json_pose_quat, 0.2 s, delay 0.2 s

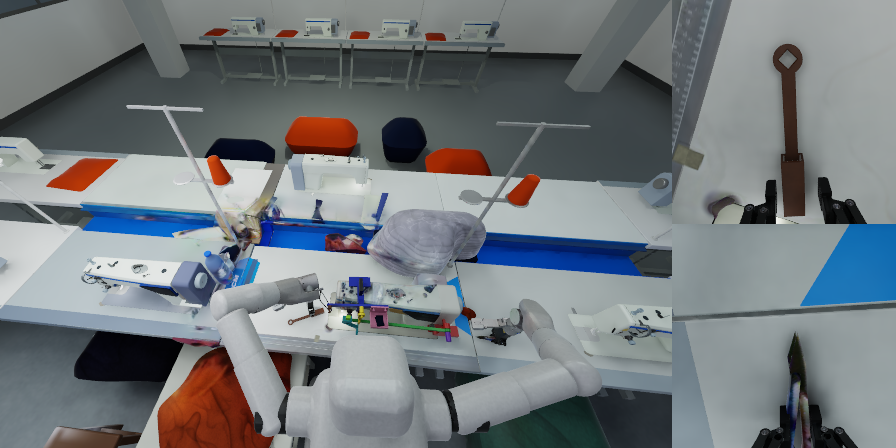R 282 -625 13, 0 0 -100, 99 -15 0, 15. L 397 196 68, -2 5 -100, 95 32 -1, 34. Camera -42 72 1210, 64 0 -77, -1 -100 -1
{"right": {"position": [0.282, -0.625, 0.013], "rotation": [0.001, -0.757, -0.654, 0.000], "gripper": 0.015}, "left": {"position": [0.397, 0.196, 0.068], "rotation": [0.024, -0.582, -0.813, -0.013], "gripper": 0.034}}

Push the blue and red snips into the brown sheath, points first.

{"right": {"position": [0.281, -0.625, 0.024], "rotation": [0.001, -0.757, -0.653, 0.000], "gripper": 0.009}}
